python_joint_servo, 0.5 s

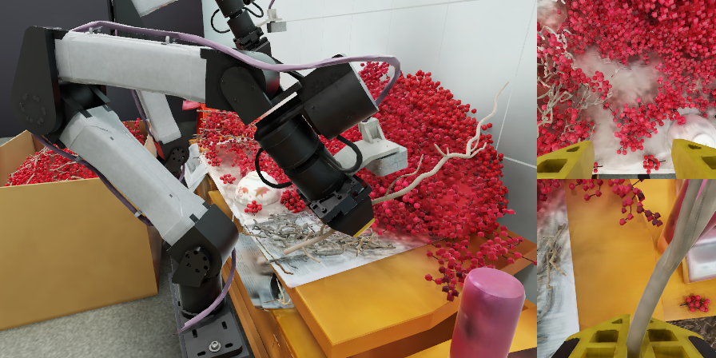R joints -35 45 38 -48 -18 -23, 206 -300 135, 63 -5 -78, -9 -100 -1, 2. L joints 12 76 98 -83 6 11, 273 259 303, 49 -2 -87, -3 -100 0, 46. Camera -50 -642 368, 32 87 -37, 94 -35 -1
right.servo_j([-0.604, 0.781, 0.663, -0.841, -0.321, -0.408])
right.gripper.move(0.002)
left.servo_j([0.202, 1.331, 1.716, -1.457, 0.110, 0.200])
left.gripper.move(0.046)

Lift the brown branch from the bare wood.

right.servo_j([-0.690, 0.791, 0.906, -1.138, -0.570, -0.665])
right.gripper.move(0.000)
left.gripper.move(0.045)
